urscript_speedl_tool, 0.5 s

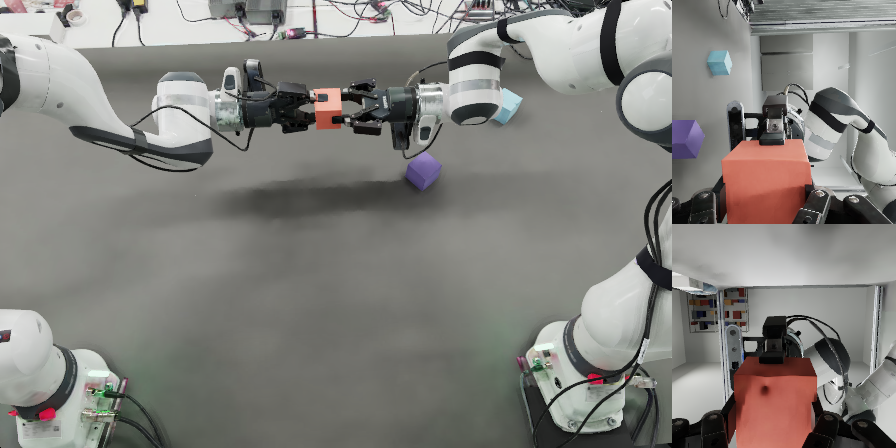R -6 777 669, -100 0 -6, 6 0 -100, 56. L -30 780 671, 100 3 6, 3 -100 0, 55. Camera 1033, 0 89 45, 100 0 0

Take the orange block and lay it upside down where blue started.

speedl(in_tool([-0.001, 0.001, -0.002, 0.00, -0.01, 0.00]), a=5) # right
rq_move(0) # right
speedl(in_tool([-0.001, 0.002, 0.000, 0.00, 0.00, 0.00]), a=5) # left
rq_move(211) # left
